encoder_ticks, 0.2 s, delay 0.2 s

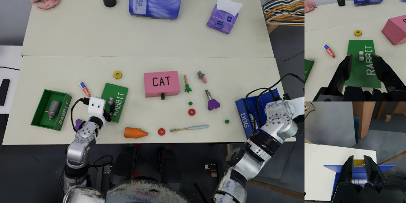R joints -57 -38 -27 40 40 45 -60, 368 -436 148, 30 -75 -60, -93 -36 -2, 24. L joints 0 24 15 -42 -28 70 0, 287 218 62, 83 -4 -55, -5 -100 0, 44. Camera 146 34 691, 27 2 -96, 19 -98 3
1400,1610,1740,2501,2498,2566,1362,24,2054,2322,2220,1572,1734,2847,2050,44

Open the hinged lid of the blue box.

1342,1578,1741,2619,2490,2563,1390,22,2054,2322,2220,1573,1734,2847,2050,45
